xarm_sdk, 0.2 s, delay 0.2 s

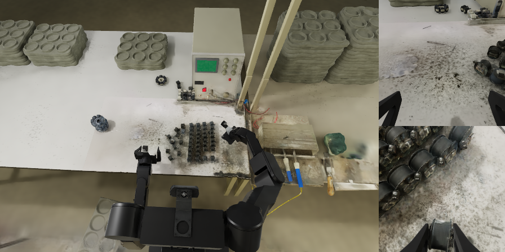R 580 -214 30, 37 45 -81, 78 -63 0, 26. L 453 233 93, 95 1 -32, 0 -100 -2, 99. Camera -95 -35 1268, 51 3 -86, 3 -100 -1
right.set_servo_cartesian([580.4, -214.0, 30.3, 179.7, -35.4, 51.2])
right.set_gripper_position(222)
left.set_servo_cartesian([453.1, 233.0, 92.7, -176.0, -71.0, -3.9])
left.set_gripper_position(841)

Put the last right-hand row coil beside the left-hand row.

right.set_servo_cartesian([574.9, -227.6, 73.5, 179.7, -35.0, 51.3])
right.set_gripper_position(104)
